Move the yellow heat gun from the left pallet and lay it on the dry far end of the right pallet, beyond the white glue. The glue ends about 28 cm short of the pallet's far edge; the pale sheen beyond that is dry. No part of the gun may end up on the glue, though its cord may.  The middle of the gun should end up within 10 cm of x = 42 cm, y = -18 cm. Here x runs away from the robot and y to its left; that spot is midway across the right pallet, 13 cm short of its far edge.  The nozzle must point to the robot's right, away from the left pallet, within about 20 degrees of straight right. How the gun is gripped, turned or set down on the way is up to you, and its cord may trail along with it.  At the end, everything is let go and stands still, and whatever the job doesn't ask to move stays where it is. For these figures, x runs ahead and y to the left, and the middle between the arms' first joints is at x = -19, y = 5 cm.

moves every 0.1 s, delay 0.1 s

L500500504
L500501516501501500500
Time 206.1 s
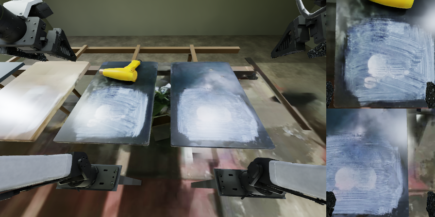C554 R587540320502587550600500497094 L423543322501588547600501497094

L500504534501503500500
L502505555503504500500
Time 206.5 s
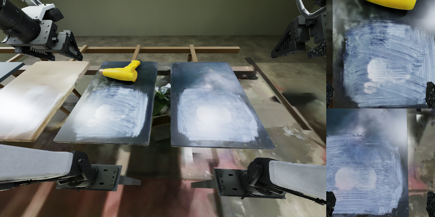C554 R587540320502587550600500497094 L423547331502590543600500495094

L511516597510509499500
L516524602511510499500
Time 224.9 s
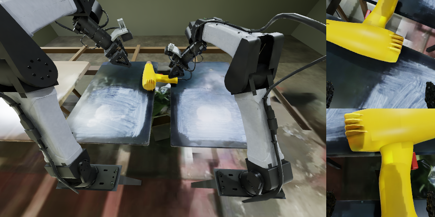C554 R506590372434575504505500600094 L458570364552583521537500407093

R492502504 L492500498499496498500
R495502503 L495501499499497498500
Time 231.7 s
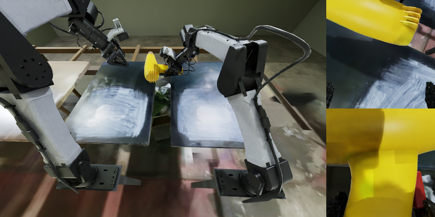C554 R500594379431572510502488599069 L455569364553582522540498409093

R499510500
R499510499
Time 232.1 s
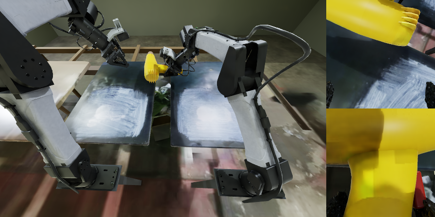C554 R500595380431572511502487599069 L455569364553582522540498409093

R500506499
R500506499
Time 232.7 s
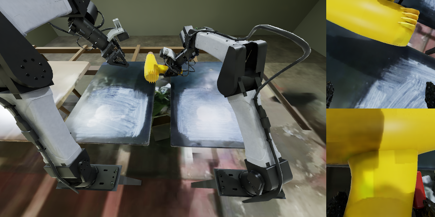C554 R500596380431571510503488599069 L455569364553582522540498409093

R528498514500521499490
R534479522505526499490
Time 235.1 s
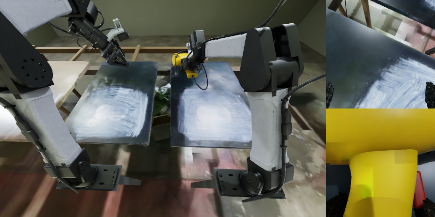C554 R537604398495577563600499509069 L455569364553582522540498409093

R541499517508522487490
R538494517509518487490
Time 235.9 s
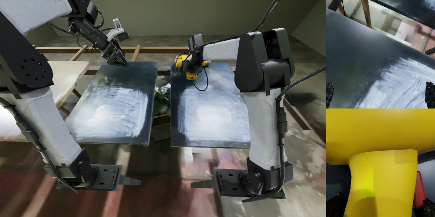C554 R540607400501577564600499500069 L455569364553582522540498409093

R535505512506515487490
R535505512506515487490
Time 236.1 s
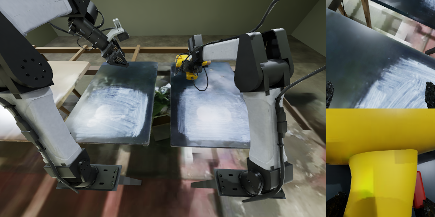C554 R540607400501576565600499500069 L455569364553582522540498409093

R535505511506514487490
R535505511506514487490
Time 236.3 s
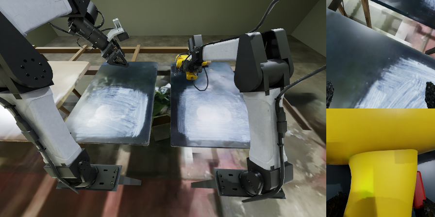C554 R540607401502576565600499499069 L455569364553582522540498409093

R534504509505514488490
R532502506503513489490
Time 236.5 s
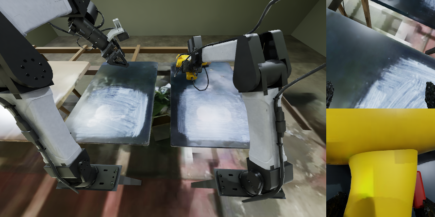C554 R541608402504574567600497498069 L455569364553582522540498409093

R530500503502512490490
R528498500501511491490
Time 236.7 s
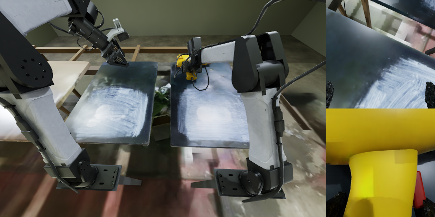C554 R542609403506573568600496496069 L455569364553582522540498409093

R526498499500510491490
R524497499500509492490
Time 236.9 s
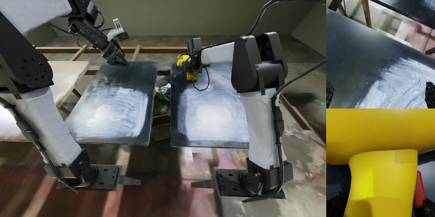C554 R543609404508573568600495494069 L455569364553582522540498409093

R519497498500508493490
R513496498500505495490
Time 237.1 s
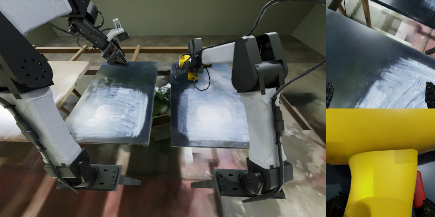C554 R546610404512572568599492491069 L455569364553582522540498409093

R505495498500503496490
R499495498
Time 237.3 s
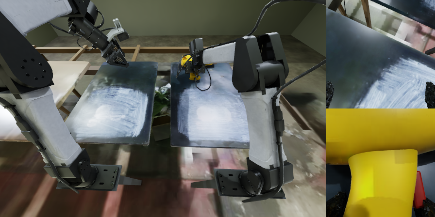C554 R549610404516572567599490487069 L455569364553582522540498409093

R495495499
R494495500
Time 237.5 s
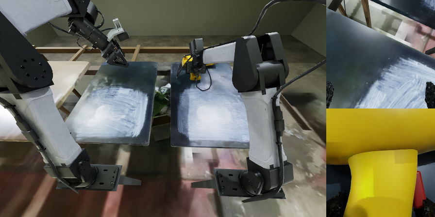C554 R550610404518572567598488486069 L455569364553582522540498409093

R493495501
R493495501
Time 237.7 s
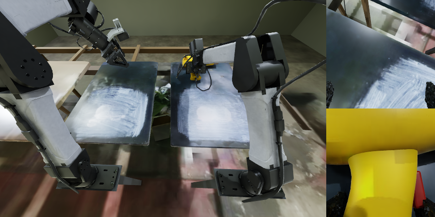C554 R550610403519572567598488486069 L455569364553582522540498409093

R494495501
R495496501
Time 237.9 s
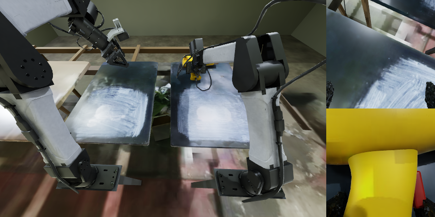C554 R550610403519572567598488486069 L455569364553582522540498409093

R496496501
R496496501
R496496501
R496496501
R497496502501499501525
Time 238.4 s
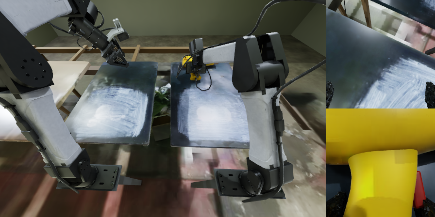C554 R550610403519572567598487486069 L455569364553582522540498409093

R497496502501499501525
R497497501501499501520
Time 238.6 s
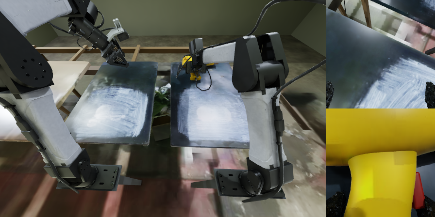C554 R550608404520571568598487485083 L455569364553582522540498409093

R497508494497498501500
R497513491494498501500
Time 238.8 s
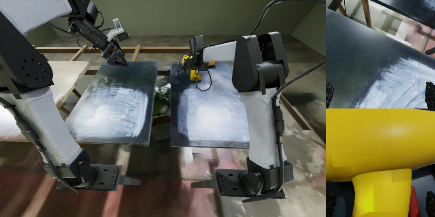C554 R550606406520568571598488484093 L455569364553582522540498409093

R497513490494498500500
R497512491494498500500
R498512491494498500500
R498505489495498500500
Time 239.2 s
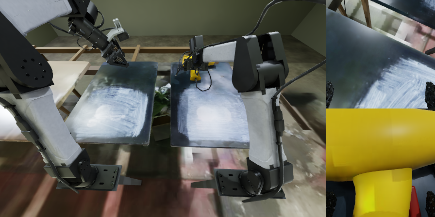C554 R550606406520568570598488484093 L455569364553582522540498409093

R497497488496498501500
R496481485497498501500
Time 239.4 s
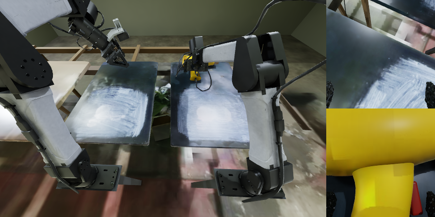C554 R550607405519570569598488485093 L455569364553582522540498409093

R494466484
R492453478
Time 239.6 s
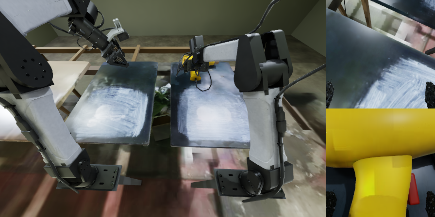C554 R549605402519571568598488486093 L455569364553582522540498409093

R492449472
R492451467
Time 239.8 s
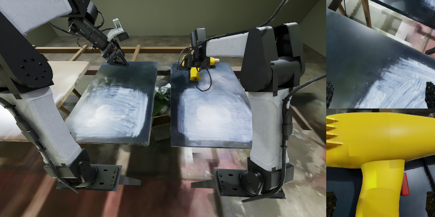C554 R548596400517570569598489487093 L455569364553582522540498409093

R493455464497501499500
R495461461496502498500
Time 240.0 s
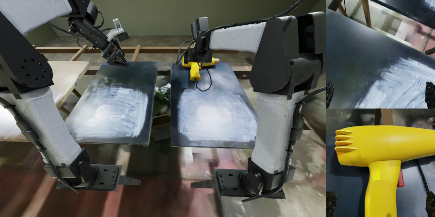C554 R545585396515569571599490488093 L455569364553582522540498409093

R497464459495503497500
R502481470495503497500
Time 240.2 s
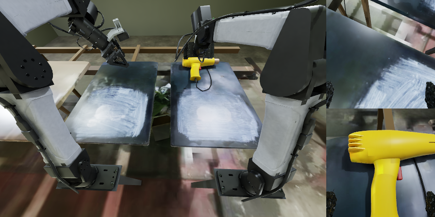C554 R543577390514569571599491489093 L455569364553582522540498409093

R506495482496503497500
R509507492496504497500
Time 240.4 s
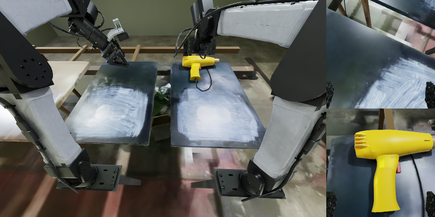C554 R542571386514569571599492489093 L455569364553582522540498409093

R510513496496504496500
R509511498497503497500
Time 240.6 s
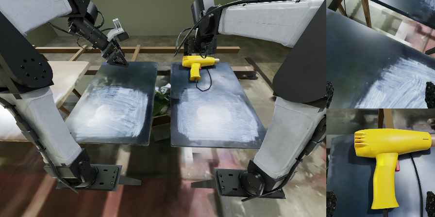C554 R542571385514570570599491489093 L455569364553582522540498409093

R508510499497503497500
R507509499498503497500
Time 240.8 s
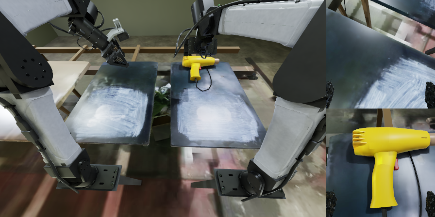C554 R542571384515570569599490488093 L455569364553582522540498409093

R506507500498502498500
R504507501
